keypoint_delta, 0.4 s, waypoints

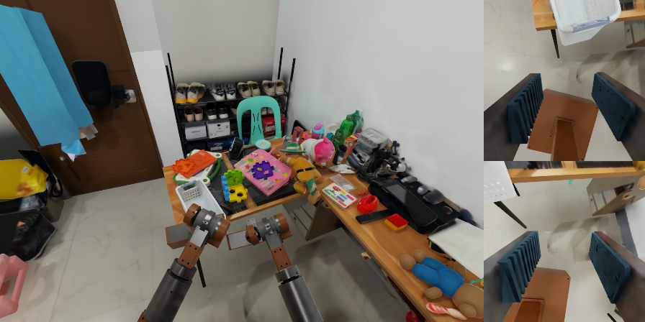R 53 733 433, 8 86 50, 97 -19 17, 43. L -130 686 393, -9 94 33, 96 -1 29, 44. Base. Camera 920, 1 66 75, 100 -1 0

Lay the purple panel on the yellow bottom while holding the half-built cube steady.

R500500500504499501496501499 L500500500496500499505500501 B520497500
